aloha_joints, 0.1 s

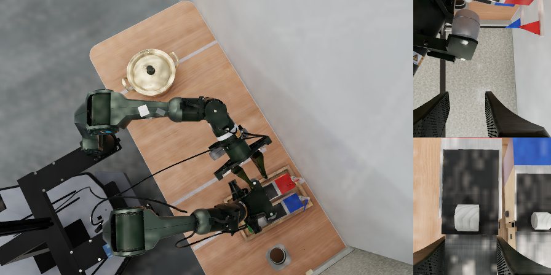R joints -25 93 -51 17 30 -35, 340 -268 81, 44 -1 -90, -3 -100 0, 42. L joints -28 108 -92 -68 56 -93, 356 -213 279, 11 -90 -41, 99 11 2, 35. Camera 213 -201 1102, 10 18 -98, 87 -49 0
[-0.487, 1.877, -1.614, -1.194, 0.969, -1.629, 0.35, -0.443, 1.620, -0.889, 0.291, 0.523, -0.617, 0.42]

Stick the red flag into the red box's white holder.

[-0.488, 1.877, -1.614, -1.194, 0.969, -1.629, 0.36, -0.437, 1.635, -0.877, 0.302, 0.497, -0.624, 0.00]
